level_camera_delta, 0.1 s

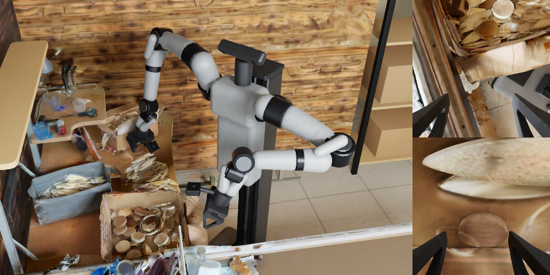R -299 1245 1741, -18 96 22, -75 1 -67, 61. L 6 1065 1105, -40 92 7, 14 -1 99, 64. Base. Camera 1267, 0 56 83, 100 0 0

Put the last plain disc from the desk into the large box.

R498505500500500500502 L500500500500500500501 B500500500
